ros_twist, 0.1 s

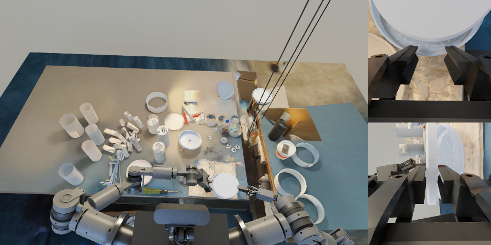R 300 -380 79, 32 92 -22, -8 -20 -98, 15. L 318 -190 51, 1 -41 -91, -100 -4 0, 37. Camera -129 6 1463, 56 -1 -83, 3 -100 2

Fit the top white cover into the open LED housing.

right_twist: {linear: {x: -0.001, y: 0.003, z: -0.059}, angular: {x: 0.00, y: 0.00, z: 0.00}}
right_gripper: {position: 0.000}
left_twist: {linear: {x: -0.002, y: -0.006, z: 0.000}, angular: {x: 0.00, y: 0.00, z: 0.00}}
left_gripper: {position: 0.039}
